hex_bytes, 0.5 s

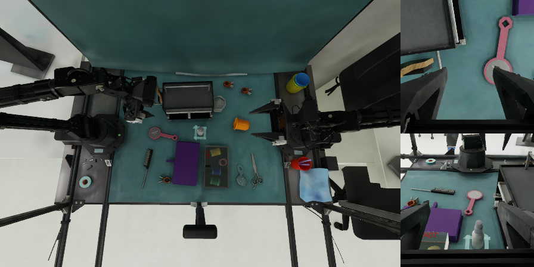R 188 512 145, -99 11 -2, -2 -2 100, 67. L -179 567 219, 36 93 0, -10 4 -99, 46. Camera 783, 1 98 21, 100 -1 0

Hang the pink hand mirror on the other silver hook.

8008008008008008000008939ABA277A6398899504
